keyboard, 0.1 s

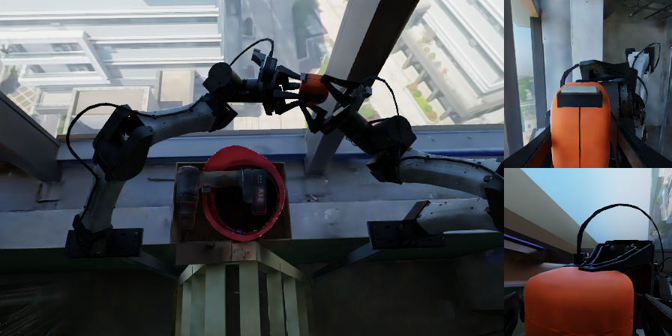R 145 587 441, -77 -34 54, -36 93 6, 98. L 124 589 450, 94 -27 -19, -20 -2 -98, 46. Camera 1351, 1 92 40, 100 -1 0

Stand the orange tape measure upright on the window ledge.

R> x5 L> x11
